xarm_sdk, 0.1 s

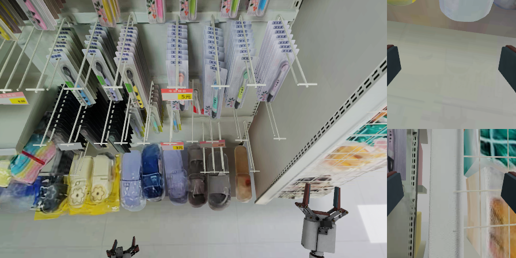R 635 -339 657, 86 -26 44, -29 -96 1, 78. L 637 401 136, 74 1 -68, 1 -100 -1, 78. Base. Camera 497 72 1362, 49 -6 -87, -16 -99 -2
right.set_servo_cartesian([634.9, -338.9, 656.7, 1.5, -63.8, 161.6])
right.set_gripper_position(850)
left.set_servo_cartesian([637.1, 400.7, 136.5, -178.8, -47.4, -0.5])
left.set_gripper_position(849)
base.move(0.0, 0.0, 0.0)

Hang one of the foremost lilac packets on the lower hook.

right.set_servo_cartesian([634.9, -339.1, 656.6, 1.7, -63.9, 161.4])
left.set_servo_cartesian([637.3, 400.8, 136.6, -178.8, -47.4, -0.5])
base.move(6.5, 7.6, 0.9)
